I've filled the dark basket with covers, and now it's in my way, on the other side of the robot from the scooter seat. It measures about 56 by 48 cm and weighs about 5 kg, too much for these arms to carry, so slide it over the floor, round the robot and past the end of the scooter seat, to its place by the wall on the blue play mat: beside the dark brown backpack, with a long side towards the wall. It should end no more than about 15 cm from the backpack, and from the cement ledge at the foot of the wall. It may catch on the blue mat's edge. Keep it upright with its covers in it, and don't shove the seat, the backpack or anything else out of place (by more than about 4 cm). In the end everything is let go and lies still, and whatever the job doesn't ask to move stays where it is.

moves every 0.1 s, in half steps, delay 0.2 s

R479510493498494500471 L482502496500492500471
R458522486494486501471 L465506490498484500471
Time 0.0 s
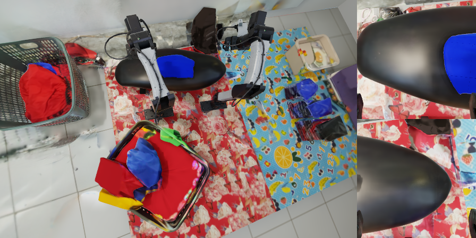C577 R600670393493588546599500516098 L472670368492589544598500518098

R438532475492478500485 L448508484498476500484
R431530470494476499500 L439512482496470499500
R428526467496476499500 L437514481496468499500
R450512476502486500500 L452514487498476500500
R455512473502486499500 L452512485498476500500
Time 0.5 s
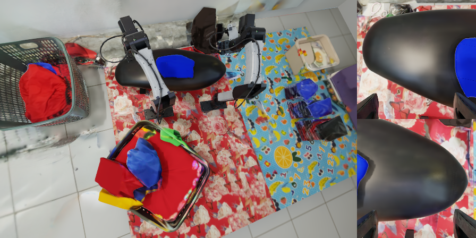C577 R589677389487592537595502531070 L464671365487590542595500530069

R452516468500484498500 L447512480498474500500
R438522459499478498500 L438512475498468500500
R454516469500484500500 L453510483498476500500
R458516468500486498500 L452512478498474500500
R455516463500482498500 L449512474498472500500
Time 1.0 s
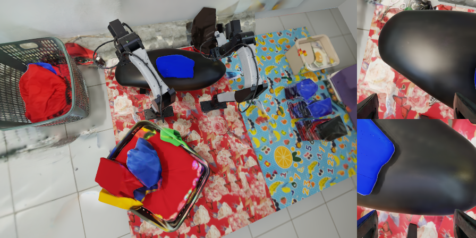C577 R577683382482594530588502547070 L454673361480591537589501546069

R444520450500476498500 L438514465498466500500
R463512465502484499500 L454512475498476500500
R467512464502484499500 L455512471498474500500
R464512459502482499500 L450512466498472500500
R457518447501476496500 L443514456498466500500
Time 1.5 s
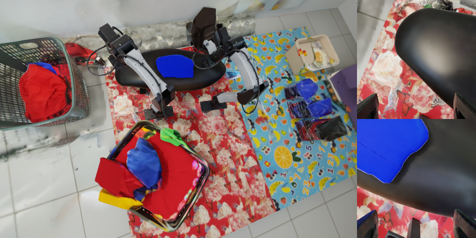C577 R567688374480595523579502561070 L445675355474591532580501561069

R455518438501472496500 L438516449498464500500
R459516437501472496500 L439518445498462500500
R466512445502476499500 L446516448498466500500
R468510441502474499500 L447516445496464499500
R469510437502472499500 L447516438496464499500
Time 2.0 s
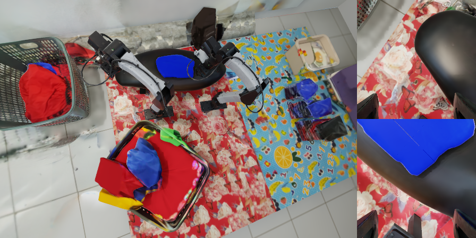C577 R557693362479597515564502577070 L434677345468592524564502577069

R474506443502474499500 L452516442496466499500
R476504443502474500500 L455516436498464500500
R479502440504472501500 L459516431498464500500
R483502443504474501500 L462516434498466500500
R485500441504472501500 L463516430496466499500
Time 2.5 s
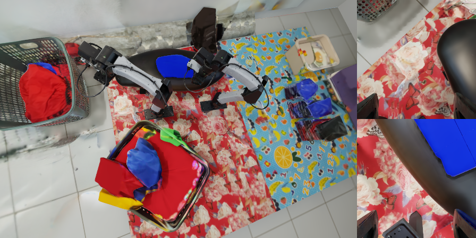C577 R550696349478597509544501590070 L425680333465592515545503589069

R485498441504472501500 L465518428496464499500
R488498444503474503500 L469518431497466497500
R491496442503474503500 L472518426497464497500
R494496439501472502500 L475518420497464497500
R495494443501474502500 L479516423496466499500
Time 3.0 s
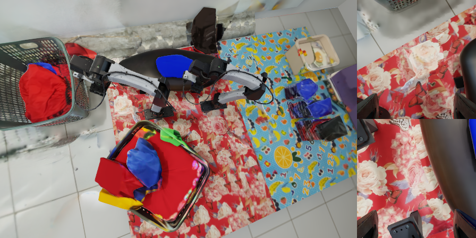C577 R546697336477597504523501597070 L419682320463593506526504597069

R497492442501472502500 L484516420496464499500
R500492438501470502500 L486518419496464499500
R499490440501472502500 L487518423497466497500
R502490439501472502500 L490518418497464497500
R504488437501470502500 L495518415497464497500
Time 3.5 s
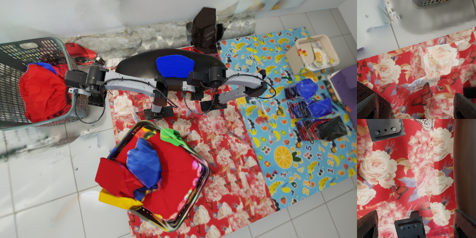C577 R544697322477597499498501600070 L416684303464593495501506600069

R503488441501472502500 L498516419497464497500
R506486440501472502500 L505518417497464497500
R507484436501470502500 L507520415497464497500
R506482440501472502500 L509518418497466497500
R508478438501472504500 L513518417497464497500
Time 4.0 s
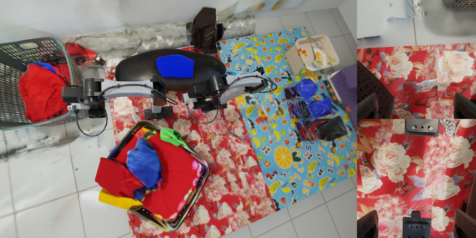C577 R545697308478597493474501596070 L415687287468594486478508597069

R513478437501472504500 L517518418497464497500
R514480440501472504500 L521518421497466497500
R513478435501472504500 L525518418497464497500
R512478429501472504500 L529520418497464495500
R512476429501474504500 L529520420499464496500
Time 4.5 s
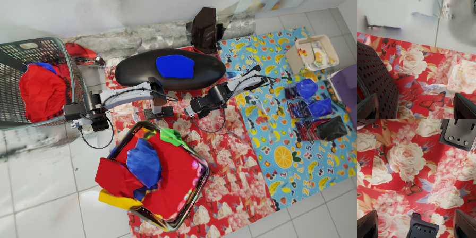C577 R548696294480597488451501587070 L419689271473594477457509590069

R510476429501476506500 L532520425499466496500
R507474426500478508500 L535520430497466495500
R504474419500478510500 L539518431497466495500
R498476440498486510500 L531514448497474497500
R494478439497490512500 L533516446499474496500
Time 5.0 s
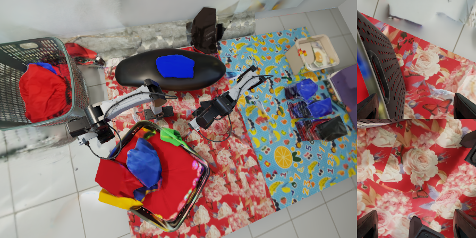C577 R552694278482597484432499574070 L425692256480594471438511578069

R494476431497492514500 L539516445499472496500
R496474413496488516500 L546518435499468496500
R494476429495492513500 L538516449497474495500
R491478432495496513500 L532516460499478496500
R492478428495498513500 L529514466499482496500
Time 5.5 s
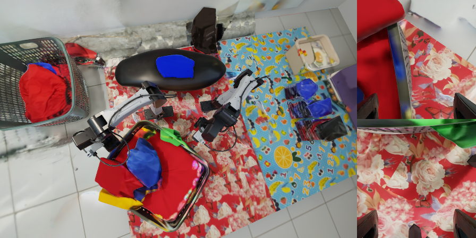C577 R554692265481596482424497565070 L431693246486594468426512567069

R496476411494494515500 L531514462499480496500
R496480429495496513500 L526512469499484496500
R495482431493498513500 L517510481499490496500
R496482427492500515500 L509510490499494496500
R500482410490498516500 L506508493
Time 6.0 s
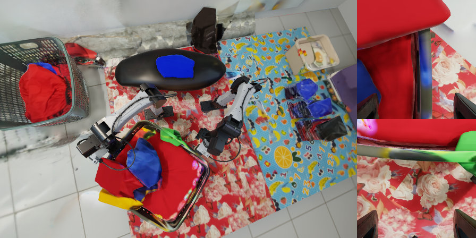C577 R555691249477595479419493558070 L437695239491594466419513557069

R499484426491500514500 L508508494
R498486428491502512500 L508508494
R500484422491504514500 L507508496
R505486407488502516500 L505508495
R503490425491502512500 L505506497
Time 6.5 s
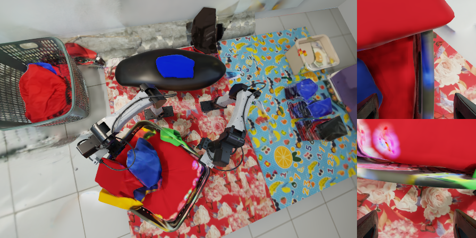C577 R557691236473593475416490554070 L437695239492593465419514557069

R502492429489504512500 L503502497
R504490423487506513500
R511490410486504515500
R509492424487504513500
R509494426487506511500
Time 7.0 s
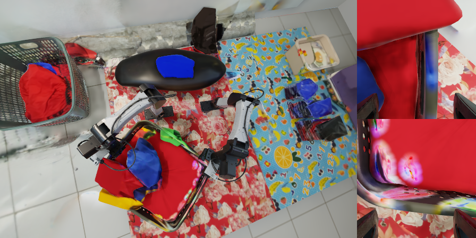C577 R561692221469591471415488552070 L438696238494594465418515555069

R506494430487506511500
R509492426485506513500
R511496433487506511500
R506496448489506510500
R498490454489508510500
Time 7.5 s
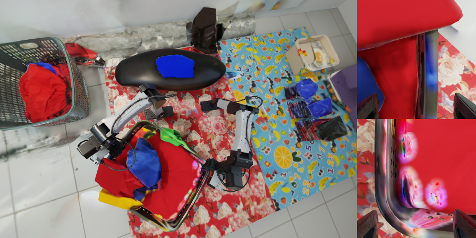C577 R565694209466588467415487551070 L438696238494594465418515555069

R496490462490508508500
R498490465490506508500
R499492467490506508500
R501494469492506506500
R499492467490506506500
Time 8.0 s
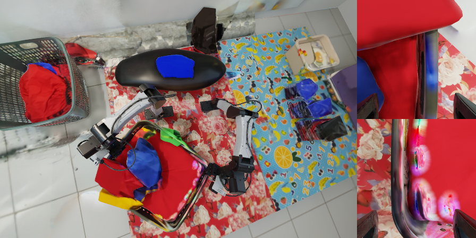C577 R568695202464586465416486552070 L438696238494594465418515555069

R499492467490506506500
R498492473492506506500
R497490479492504506500
R496490483492504506500
R495490487495504505500
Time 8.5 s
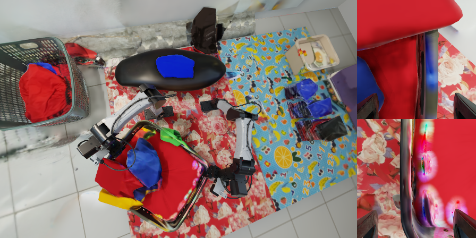C577 R569696198463585463416486552070 L438696238494594465418515555069

R494490488495504505500
R494492488495504505500
R496494491497504505500
R496494491
R497496493
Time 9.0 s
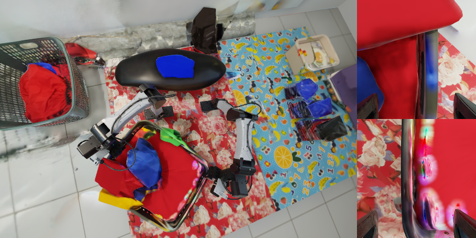C577 R569695197461584462416485553070 L438696238494594465418515555069

hold
hold
hold
hold
R499524496 L495520503
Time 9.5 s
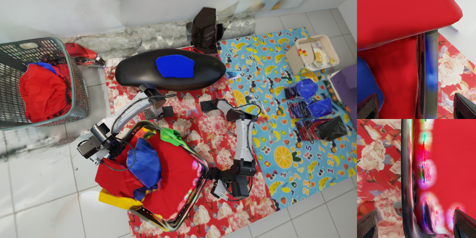C577 R568695196459583462417484554070 L438696238494594465418515555069

R496546489500502498500 L490540508500502500500
R495576487500502498491 L489566510502504500491
R494598488502502499491 L488580509500504502491
R494584490502502499495 L485560505497504505500
R494570490 L481550502494504507500
R494562490 L480544499494504509500
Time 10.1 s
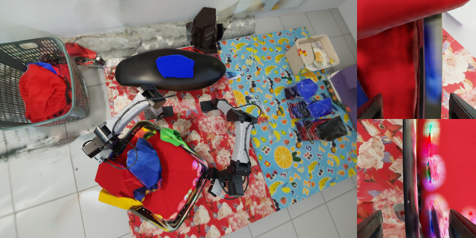C577 R568705195460584463418484554061 L439707239497595468418516556061

R494560499496500499495 L483544502494504507495
R496550501498500500495 L485538503497502505495
R496528499 L485520503497502505500
R500520500 L485510503497504505500
R502522509 L488510507
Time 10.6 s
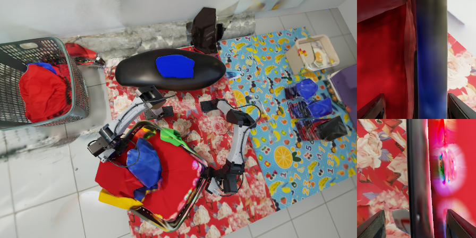C577 R567714193458583462418484555056 L438715239495594467418515556057

R502522511 L491512510
R501522513505498495460 L495510511500502500460
R501522513505498495460 L495510511500502500460
R509524512506496493464 L494510515504504501463
R519524508504498491480 L504510509504502499483
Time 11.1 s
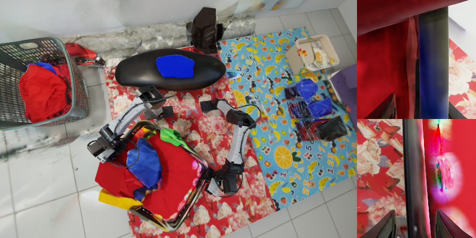C577 R566714192456581461419483557037 L438715237495593464418517555037

R516524510502506490483 L504508507504504499485
R516524510500514490484 L504506507504506499485
R516524512500514490484 L504508507504506499485
R516524512500514490484 L503508507504506499490
R516516510498514489490 L500502502502506500490
R518508510498514489490 L495496495500506502490
R518500510498512491490 L493492488500506502490
R518492510496512491490 L488486481497508503490
R521484509496512491490 L485480476495508505490
R521478509496512491490 L481476469492508506490
R521470509496512493490 L478470464492508508490
R521462509494512492490 L475464457490508508490
R521454507493512494490 L471460450488510509490
R523446505491512494490 L468454445485510513490
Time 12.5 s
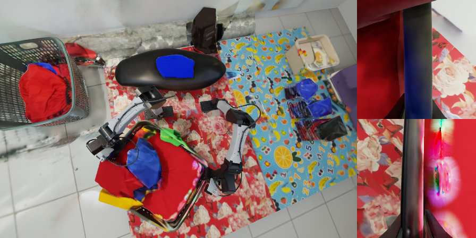C577 R565714193458581460415481550016 L436715238494593464417516554016

R525446514491510494490 L469454439483508512490
R529448523491506494490 L468454435482504514490
R534450532491504494490 L469454429482502514490
R538452542491500494490 L470454425480500516490
R540454548494500492490 L473454424480498516490
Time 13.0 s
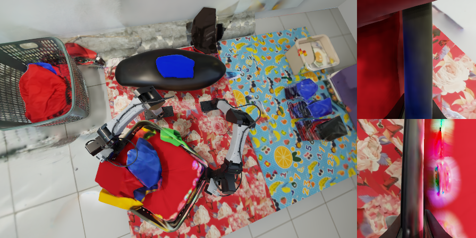C577 R565714193458581459415481549016 L436715238496594465417516554016

R541456555496500493490 L474454426480496514490
R500500500500500500490 L500500500500500500490
R500500500500500500490 L500500500500500500490
L497500512
L501500506
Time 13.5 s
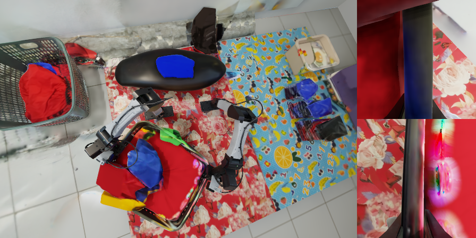C577 R567714195460580455413482546016 L436715236497594466415516550016

R502490499 L498494500498500501490
R502482499 L494488492495500503490
R503472497498504500490 L491482486495502505490
R503464495 L488478479492502506490
R504456493 L484472474490502508490
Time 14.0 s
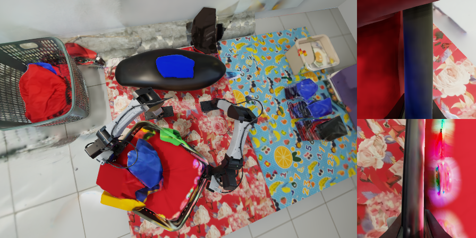C577 R567714195460580455413482546016 L436715236497594465415516550015

R504446491496506499490 L479466468488504509490
R504438491492506500490 L476462462485504511490
R507428489489506502490 L471456456485504513490
R508420485487504501490 L469450450482504514490
R508412485485506501490 L466446443480506516490
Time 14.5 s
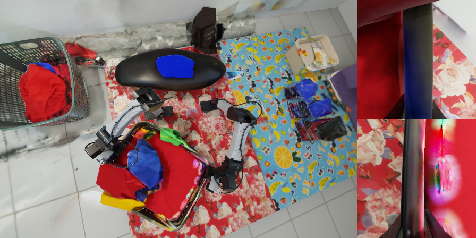C577 R567714195461582459413482546016 L436715236497594465415516550015

R508402483483506502490 L462440436477506517490
R508394481479504503490 L459434429475506519490
R510388482476504505490 L458430423473506520490
R512384484474502504490 L455426418470504522490
R515386495474498504490 L458426414470502522490
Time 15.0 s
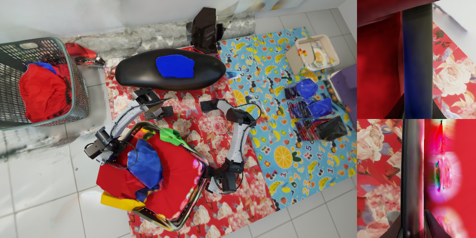C577 R567714196462585463414481547016 L436715236498594466415516550015

R521388505474494506490 L463426411470498522490
R525390516474492506490 L466426408468496521490
R529394527474488506490 L471426405468494521490
R533396536474488504490 L475426406468492521490
R532396540476488505490 L477428406467490519490
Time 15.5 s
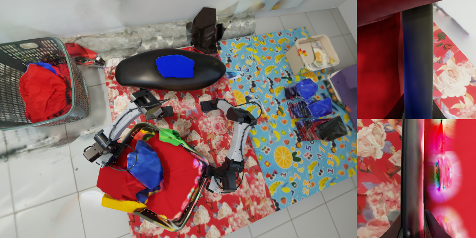C577 R568714197463585461412482544016 L436715233499594467413516547016

R529398542476488505490 L478428409467490519490
R525400543476488505490 L480428411467490517490
R500500500500500500490 L500500500500500500490
R500500500500500500490 L500500500
R492494482
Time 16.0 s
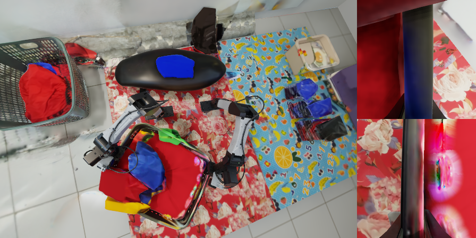C577 R572714202467584457409484538016 L437715229501594467410516542016

R492494482
R492494482
R492494482
R492494482
R492494482
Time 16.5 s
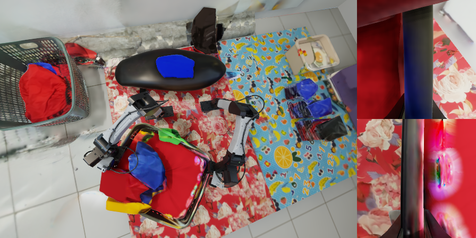C577 R572714202468585459409484538015 L437715229501594467410516541015

R492494482
R492494482495500503490
R492494482495500503490
R492486480493500504490 L499492494498502501490
R493480478491500504490 L497488487496502501490
R495472478490502506490 L494482480493504503490
R495466478488502506490 L491476475491504504490
R495458476487502505490 L489472469488504506490
R495452476484502507490 L486466462486506507490
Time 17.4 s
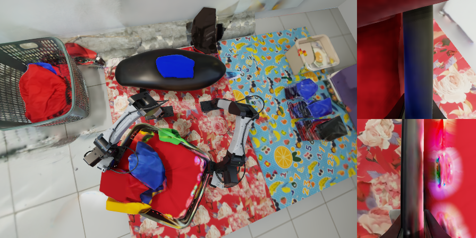C577 R572714203468586460409484538015 L437715229501594466410516541015

R498446475484502507490 L484460455484506509490
R498438475482502508490 L483456449481506510490
R498432473480502508490 L481450442481506512490
R498424473479502510490 L478444435478506513490
R500418471477502509490 L476440429476508513490
R500412471475502509490 L475434422474508515490
